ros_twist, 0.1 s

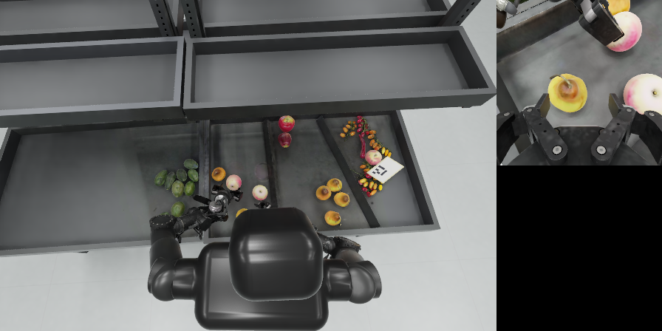R 281 32 100, 35 57 -75, 85 -52 0, 83. L 414 137 89, 65 -18 -74, 26 96 0, 86. Camera 23 24 1333, 38 2 -92, 2 -100 -1

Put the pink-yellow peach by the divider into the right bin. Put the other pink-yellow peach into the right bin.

right_twist: {linear: {x: 0.207, y: -0.214, z: 0.025}, angular: {x: -0.11, y: 0.06, z: -0.92}}
right_gripper: {position: 0.084}
left_twist: {linear: {x: 0.000, y: 0.000, z: 0.000}, angular: {x: 0.00, y: 0.00, z: 0.00}}
left_gripper: {position: 0.087}
